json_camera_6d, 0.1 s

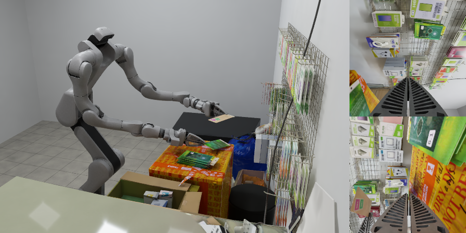R 168 157 1931, 97 23 7, -24 91 34, 4. L 315 -14 2006, 61 27 -75, 0 -94 -34, 0. Camera 855, 0 -94 -34
{"right": {"position": [0.168, 0.157, 1.931], "rotation": [-0.010, 0.344, -0.939, -0.237, 0.912, 0.336], "gripper": 0.004}, "left": {"position": [0.315, -0.014, 2.006], "rotation": [0.793, -0.208, 0.572, -0.004, -0.941, -0.338], "gripper": 0.000}}

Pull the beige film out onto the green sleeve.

{"right": {"position": [0.168, 0.158, 1.931], "rotation": [-0.010, 0.346, -0.938, -0.245, 0.909, 0.338], "gripper": 0.039}, "left": {"position": [0.316, -0.014, 2.006], "rotation": [0.793, -0.208, 0.572, -0.002, -0.941, -0.338], "gripper": 0.000}}
